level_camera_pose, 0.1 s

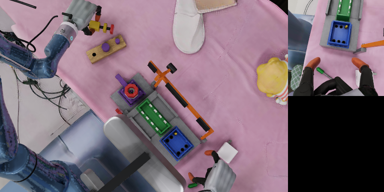R 171 1267 -21, -37 89 27, 63 2 78, 73, tips 29 86 131, 23 148 140, 4 69 73, -14 77 68, -33 79 67. L -164 1291 436, 24 97 -8, 34 0 94, 28, tips -18 94 117, -2 120 149, 7 71 81, 25 77 72, 45 80 77. Camera 1374, 0 99 15, 100 0 0
R543817245463589527563502578073t500500500i500500500m500500500r500500500l500500500 L459823359524597492534500594028t500500500i500500500m500500500r500500500l500500500

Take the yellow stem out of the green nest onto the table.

R543817245463589527563502578079 L457825366525597493529499596000
